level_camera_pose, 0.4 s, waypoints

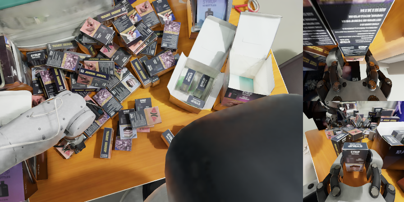R 125 954 97, -91 0 42, 42 0 91, 56. L -257 1004 69, -23 94 -25, 73 0 -69, 56. Camera 1022, 0 98 20, 100 0 0
R531738274409500542542500591056 L436751267477594475573500431056

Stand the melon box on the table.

R531738274409500542542500591074 L435750267477594475573500431050
